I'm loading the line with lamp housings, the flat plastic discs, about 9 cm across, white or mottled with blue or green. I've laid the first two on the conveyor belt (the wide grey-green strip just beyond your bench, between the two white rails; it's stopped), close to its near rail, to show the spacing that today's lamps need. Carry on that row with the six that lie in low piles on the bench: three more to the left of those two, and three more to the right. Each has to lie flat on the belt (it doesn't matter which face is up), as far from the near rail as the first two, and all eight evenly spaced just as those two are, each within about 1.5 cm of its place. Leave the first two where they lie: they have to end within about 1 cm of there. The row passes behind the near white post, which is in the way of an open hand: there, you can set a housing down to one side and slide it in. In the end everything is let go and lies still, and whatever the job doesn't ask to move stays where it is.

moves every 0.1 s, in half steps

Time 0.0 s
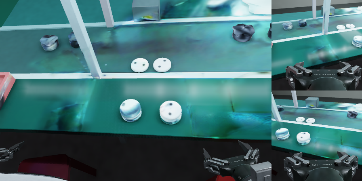C553 R540673325485557581598499519103e521635180 L378672338531558575593496464102e358624191

R493506509 L523506508
R486510517 L546512518500502500500
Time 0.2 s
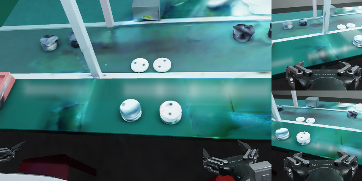C553 R540673326485557581598499519102e521635180 L380673339531558575594497465102e357625192

R471518535e536508515 L589518532500510500500e456524542
R464526545498500500500e546514524 L614526544500512500500e440538566
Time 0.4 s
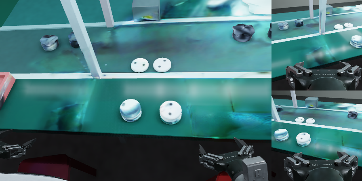C553 R537675330486557581598499518102e524637182 L389676343532559574593497462102e353628197

R449536553 L633530546498516500500
R446536563496498500500 L637530546498516500500
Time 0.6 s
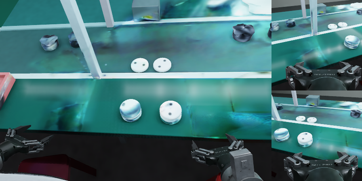C553 R534678334486558580598498519102e527639185 L399678346535559573591497459102e349633203

R440538568 L633532548498518500500
R442536570498500500500e530550568 L633536548498518498500e424542652
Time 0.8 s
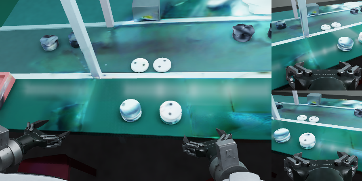C553 R529682341486559579598498519102e529645191 L412681351539560570588497453102e347641214

R440540568496500502500e571526570 L629538548498518500500
R440538568 L627542545496520504500
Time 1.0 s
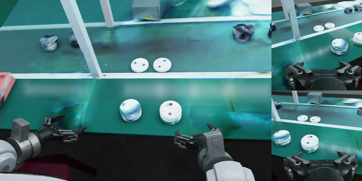C553 R522686350486560579598500518102e537649200 L429685357544560567585497447102e337645236

R445540561496498498500 L629540546496518502500e473524687
R447538559496498500500e585508591 L625542549498516504500e504524676
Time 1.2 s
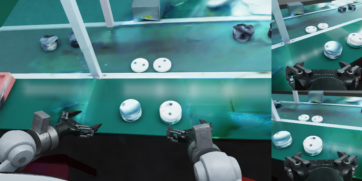C553 R516690356486561578598500517102e544650208 L442689362548561563581497442102e336648254

R454534550e562508581 L616540544498514502500
R464530543496498498500 L606536542498510502500
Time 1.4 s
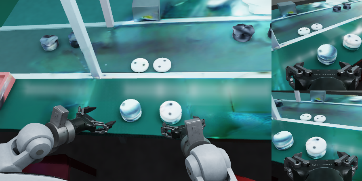C553 R512693361486562577598500518102e549651215 L454692366551561561579497438102e340651267

R471522533 L579530533498506502500e539516593
R480514526 L556522523e527504570
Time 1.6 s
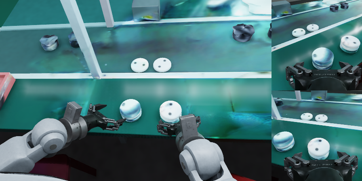C553 R510695364486562577598500518102e550653220 L462694369551562560577497437102e344653276

R489510511e516498521 L525514512
R496506504e517494510 L510506503
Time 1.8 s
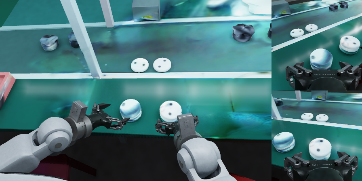C553 R509696365485562577598501518102e551653222 L464695370551562560577497437102e345653279

hold
hold
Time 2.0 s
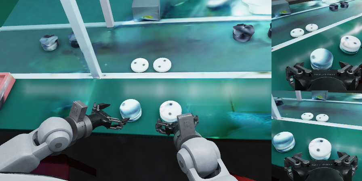C553 R509696365485562577598500518102e552653222 L464696370551562560577497437102e345653279

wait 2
R499512516 L511512511
R497524532 L520524522
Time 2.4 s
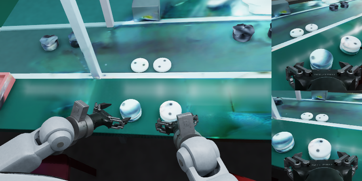C553 R509697367486562577598500518102e552653224 L465697371551562560577497437102e347653280

R494534545e517506553 L529538531e519496549
R495540551e522504560 L532544537e519492558
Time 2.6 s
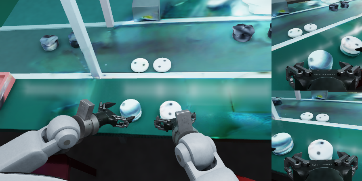C553 R508701372485562577598501518102e553654229 L469700375552561560577496437102e349653285

R500534542 L521538532
R499528528 L514530521
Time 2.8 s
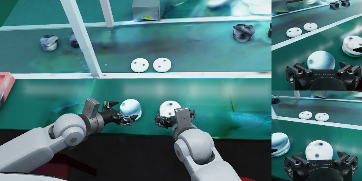C553 R508703375486562577598500518102e554655233 L471703377551562560577497437102e350653288

R497514516500500500463e519492526 L507516511498502502464
R499506506500500500463e530482521 L503506506500502500464e491480531
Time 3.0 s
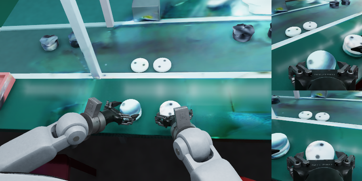C553 R508705377486562577598500518089e555654236 L472705378552562559577496436089e351653290

R502502502500500498472 L500502502500500500473e486480527
R498502500500500500482 L496504500500500502482
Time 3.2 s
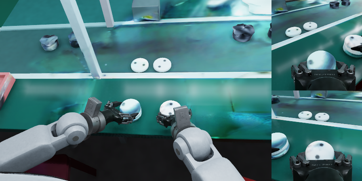C553 R508705377486562577598500518084e557653237 L472705379552562559577497436084e350651292

R498490500500500500482 L500490500500500500482
R500478502500500500482 L498478500500500500482
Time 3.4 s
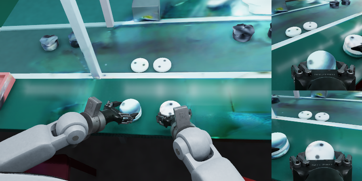C553 R508704377486563577598500518084e557653237 L472704379551562559577497436084e350651292

R503454514e528480524 L497452512
R508436523e538474537 L494436525e484464544
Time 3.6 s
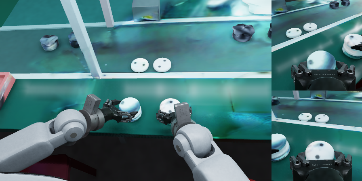C553 R508700378486563577598501518084e559652239 L471700380551563558577496436084e349650294

R506452520 L496450522e484466540
R499480508 L499480508
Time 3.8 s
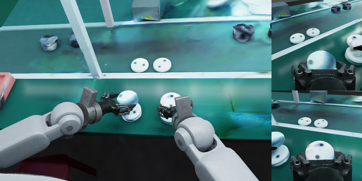C553 R509696380486562577598500518084e562650242 L471696382551562559577497437084e348647298

L503502492
hold
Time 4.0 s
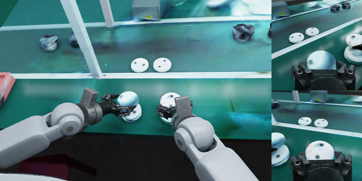C553 R509696380486562577598500518084e562650242 L471696382551562559577497436084e348647298

hold
hold
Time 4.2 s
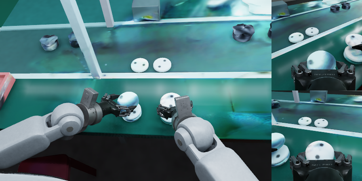C553 R509696380486562577598500518084e562650242 L471696381551562559577497436084e348647298

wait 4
R510504523 L492502527500492500490
R519508549500504500490 L485506554500486500490
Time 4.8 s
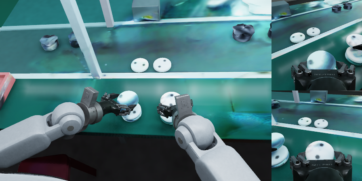C553 R509696381486562577598500519084e562650243 L471696383551562560578497438084e348647298

R538514591500512500490 L469510599500466500490e543510530
R545518618500516500490e487508604 L456516631500446500490e572520538
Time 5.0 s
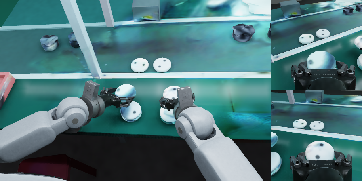C553 R513697392489562578599500513084e559653252 L467696396540562568587496451084e355649301

R553516638500518500490e483502620 L455516641500434502490
R555514644500520498490 L453520641498428502490
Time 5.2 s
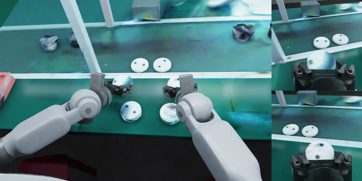C553 R518698406495562578600500507084e557653263 L463697411523561576596497474084e367652305

R549510644500522500490 L455518645498428500490
R547508642498522500490 L451520645498430500490
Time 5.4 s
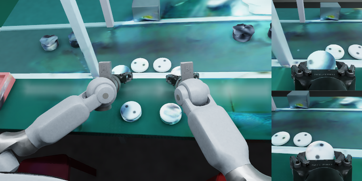C553 R523699420500562578600500500084e551653275 L460698426504561579600496499084e382653311

R547514638498516500490e461470624 L449526641498444502490e629456574
R544520632500512500490e465456622 L450532635496458502490e614432580
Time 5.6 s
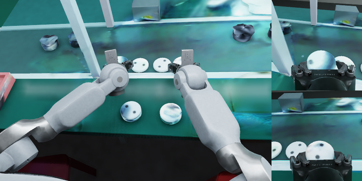C553 R527700434504562578600501495084e547651287 L457699441490561579599495516084e395649318

R536552589500508498490 L454562595496476504490
R519578549 L468588549496490504490
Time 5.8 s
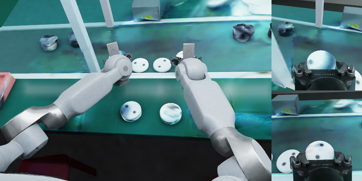C553 R529702442506561579600500493084e545648294 L455701450486561578597494522084e402644323

R509582513 L473590513496498504490
R506560501 L484562503
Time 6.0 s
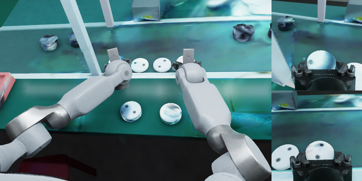C553 R531712444506562578600500492083e541648297 L452712452484562577597496523084e406643323

R502528500498500500514 L496530500498500502514
R498514500498500500513 L500516498498500502512e501488510
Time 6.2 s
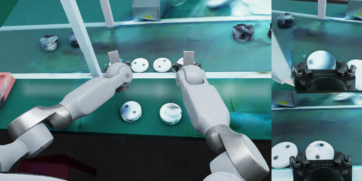C553 R531714444506562578600500492088e541648298 L452714451484562577597496523089e406643323

R498504500500500500511 L498502500500500500510e495490511
R496504500e506494501 L494500501
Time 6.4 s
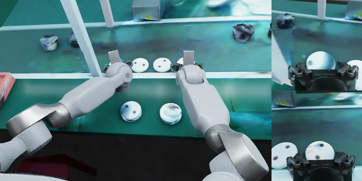C553 R530714444506562578600500492095e541648298 L452714452484562577597497523095e406642324

Re506494501 L498504498
L502504498
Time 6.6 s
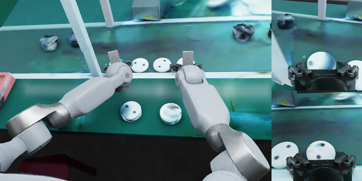C553 R530715444506562578600500492095e541647298 L452714452484562577597497523095e406642324

L500504498
L498504498
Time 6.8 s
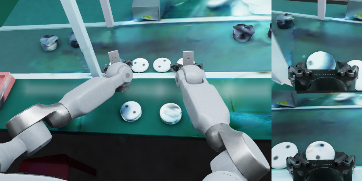C553 R530714444506562578600500492095e541647298 L452714452484562577597497523095e406642324

hold
hold
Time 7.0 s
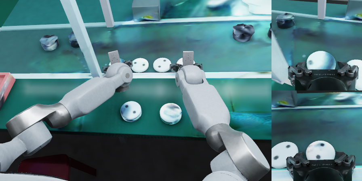C553 R530715444506562578600500492095e541647298 L452714451484562577597497523095e406642324

hold
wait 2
R500480480 L504486480
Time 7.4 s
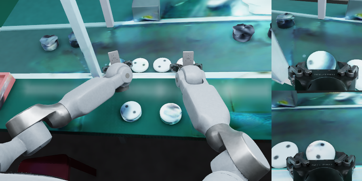C553 R530714443507562578600500492095e542647297 L451714451484562577597497523095e405642324

R498460460 L510470457
R485440423500496502500 L529444423500510498500
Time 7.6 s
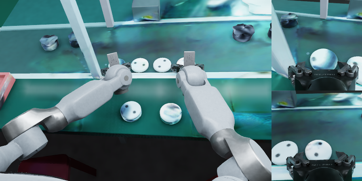C553 R531710438507563577600499492095e546649292 L451712445483563576597499523095e400646321

R472428394 L543422400502518496500
R460442371502492500506 L545422379504536496506
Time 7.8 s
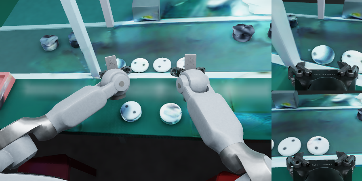C553 R529704427506563577600500492096e552650282 L453706434489563577599499515095e389650316

R447462362504488500506e566498387 L552428369504552496506e363518450
R444486352502486502505e568484387 L541454358502560498505e347500448
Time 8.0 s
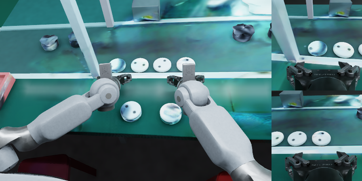C553 R525701413503562578600500496100e558650271 L456701420504563578600498497100e375651311

R446492352500484500500 L543468353502566496500
R444496351498484500500 L534488346502568496500
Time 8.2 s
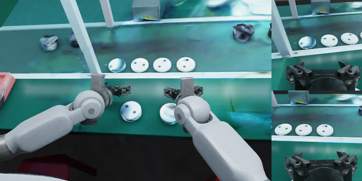C553 R520701398499562578600500501101e564647260 L460700405523563575596497473101e360648306

R446494352500486500500 L526492349502566498500
R451496362500488500500 L525496357500554500500
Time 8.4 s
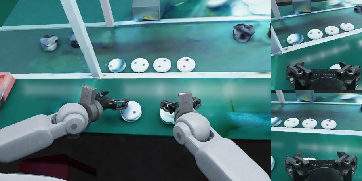C553 R515700384496562578600499505101e568644250 L461700389538563568588497453101e347643302

R452498370500490502500 L522496367500544500500
R463496399500492502500 L523496397500530498500
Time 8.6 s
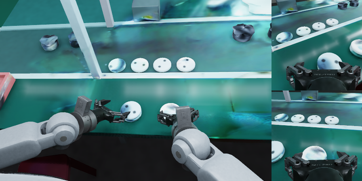C553 R513700375495562578600500507101e571641244 L463700379546563563582497443101e341640299

R471500424498494500500 L513496426500518498500
R485498463 L511492463502510498500
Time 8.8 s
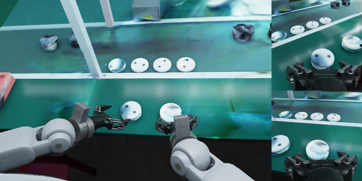C553 R509700366493562578600500509101e573638239 L464700370551563559578497437101e338638297

R491500485 L505496488
L504496500
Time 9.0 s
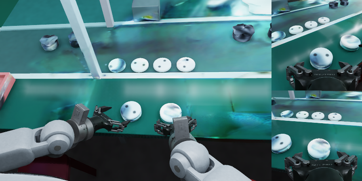C553 R509700365493562578600500510101e573638239 L464700370551562559577497436101e337638297

L502496500
L502496500
L502496500
L502496500
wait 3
R499512516 L511512513
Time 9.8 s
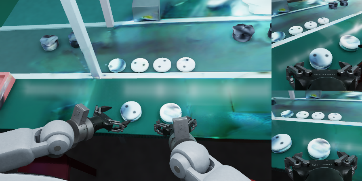C553 R509700366492562578600500510101e573638239 L465700370552562559577497436101e338638297

R497524530 L520524524
R496536545 L527538536
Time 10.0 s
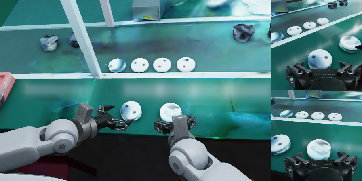C553 R508703369492562578600500510101e571640241 L468702372552562559576497436101e341640299

R496542549 L526544540
R498536540 L521536534
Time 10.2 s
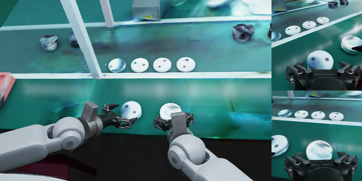C553 R508706374493562578600500510101e569643244 L471706376552562559576497436101e344642301

R497528528 L512528525
R497516516500500500465 L505516516500498502465e512496519
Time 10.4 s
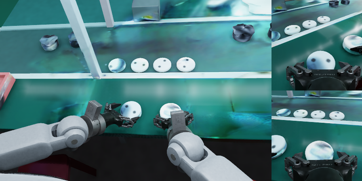C553 R508708376493562578600500510097e567645246 L472708378552562559577497436097e346643302

R499508508500500500465 L501510508498498500465e506492518
R498504502500500500473e507494509 L500504504500500500473
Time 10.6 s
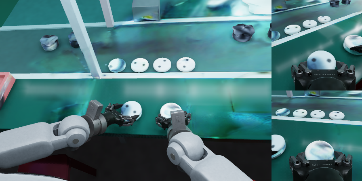C553 R508709377493562578600499509085e567645246 L472709378552562559577497436084e347642303

R496502502500500500481e507494509 L498504502500500500483
R500488502498498500481 L496492502500500502483
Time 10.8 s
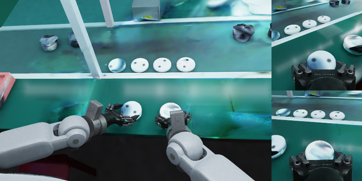C553 R508709377493562578600500510086e568645247 L472709378552562559577497436084e347642304

R500476502498500500481 L496478502500500502483
R507452513 L493454513
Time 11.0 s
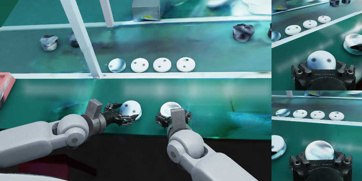C553 R508706377493563577600500509086e569644248 L471706378551563559577497436084e346641304

R510438519 L490438521
R512454519 L492454519
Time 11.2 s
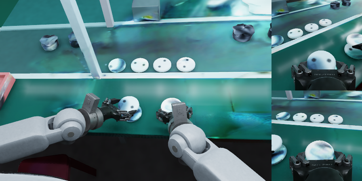C553 R509702378493563577600500509086e570643248 L470702380551563559577497436084e345639305

R503480510 L499482506
hold
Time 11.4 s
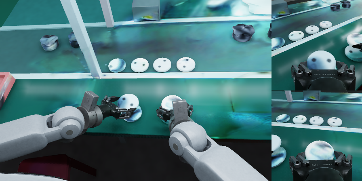C553 R510699379493562578600500509086e570642249 L470699381551562559577497436084e345638305

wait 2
R507502511 L479502510
R516500523 L458502520
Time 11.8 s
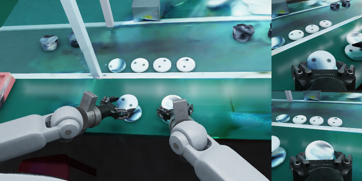C553 R510700380493563578600500510086e570642250 L468700381552562559577497436084e343637305

R534500545 L418498544
R548500560502504500490 L393496558500502500490
